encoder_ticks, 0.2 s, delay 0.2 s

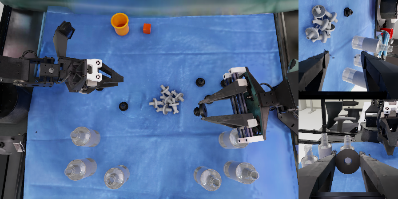R joints 8 -16 64 0 -51 0, -60 -95 254, -14 99 7, 99 14 2, 26. L joints 6 -25 59 4 -4 -88, 31 109 174, 9 -85 -52, -7 -53 85, 37. Camera -142 5 680, 24 4 -97, 1 -100 -4
2135,1868,2782,2054,1468,2047,26,2111,1768,2723,2095,1997,1047,37

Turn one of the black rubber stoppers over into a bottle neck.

2238,1677,2777,2060,1855,2037,0,2146,1788,2688,2054,2239,1127,38
